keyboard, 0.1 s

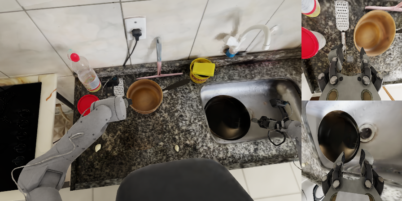R 538 894 242, -33 82 47, 93 38 -1, 47. L -126 779 300, 3 88 47, 98 -12 16, 47. Camera 908, 0 93 37, 100 0 0

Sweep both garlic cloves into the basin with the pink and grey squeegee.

R> a10 r25 w3 L> a23 r9 s12 i2 e3 j1
